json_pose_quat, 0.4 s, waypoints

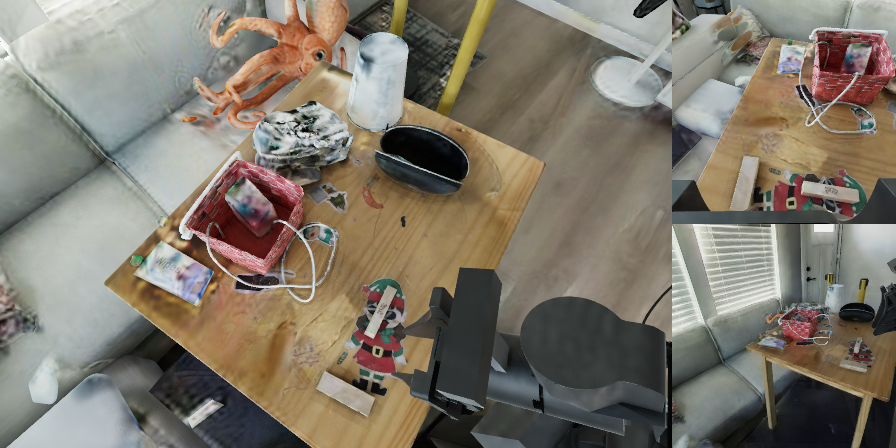R 241 130 111, 70 42 -57, 51 -86 1, 46. Camera 255 230 545, 34 -30 -89, -65 -76 1
{"arm": {"position": [0.241, 0.130, 0.111], "rotation": [0.120, -0.855, -0.237, -0.445], "gripper": 0.046}}

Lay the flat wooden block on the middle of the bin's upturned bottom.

{"arm": {"position": [0.212, 0.186, 0.070], "rotation": [0.095, -0.865, -0.180, -0.458]}}
